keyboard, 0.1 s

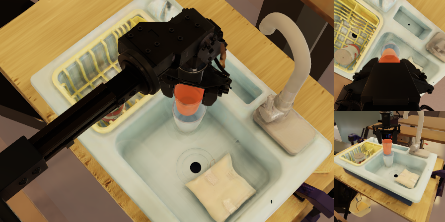R 30 576 261, 1 100 3, 97 -1 -24, 40. Camera 733, 0 93 37, 100 0 0

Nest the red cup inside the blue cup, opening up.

> d1 f12 x40
